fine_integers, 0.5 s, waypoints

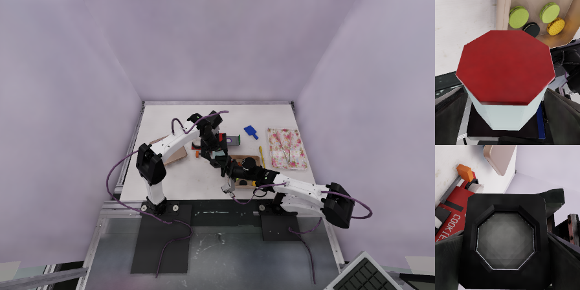R 188 -7 182, 30 88 -38, 0 39 92, 76. L 219 1 185, -6 -38 -92, 7 -93 37, 86. Camera -164 14 945, 51 -1 -86, 0 -100 1
18787,-661,18240,2411,24016,15831,7598,21896,128,18471,27535,828,-1017,8571

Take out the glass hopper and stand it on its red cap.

18631,-917,17580,2446,24285,15573,6432,22301,2527,24671,27374,808,-778,8592
